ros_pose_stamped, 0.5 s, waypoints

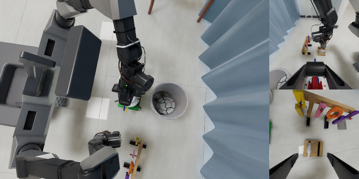R 235 -289 223, 7 -24 -97, -6 -97 23, 70. L 315 -50 442, -4 -64 -76, -100 7 0, 36. Camera 365 -89 1080, -2 16 -99, 99 15 0
right_pose: {position: {x: 0.2346, y: -0.2892, z: 0.2234}, orientation: {x: 0.992, y: -0.024, z: 0.040, w: 0.118}}
right_gripper: {position: 0.0696}
left_pose: {position: {x: 0.3150, y: -0.0499, z: 0.4422}, orientation: {x: 0.641, y: -0.686, z: 0.234, w: 0.251}}
left_gripper: {position: 0.0359}

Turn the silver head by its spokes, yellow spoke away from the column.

right_pose: {position: {x: 0.2408, y: -0.2959, z: 0.2244}, orientation: {x: 0.992, y: -0.028, z: 0.040, w: 0.118}}
right_gripper: {position: 0.0704}
left_pose: {position: {x: 0.3150, y: -0.0501, z: 0.4420}, orientation: {x: 0.641, y: -0.687, z: 0.234, w: 0.250}}
left_gripper: {position: 0.0000}
